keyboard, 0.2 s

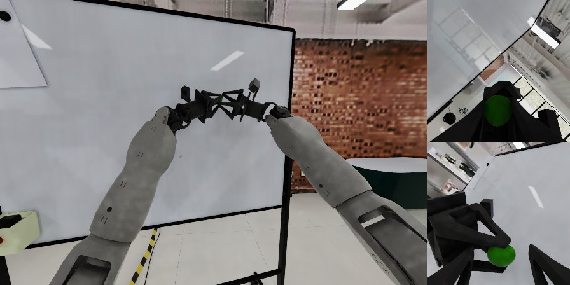R 34 -61 612, -94 -32 10, 28 -61 74, 60. L 20 -60 614, 75 -34 57, 17 -73 -66, 30. Base. Camera 1333, 0 16 99, 100 0 0

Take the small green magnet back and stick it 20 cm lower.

R> f1 w1 L> a1 x6
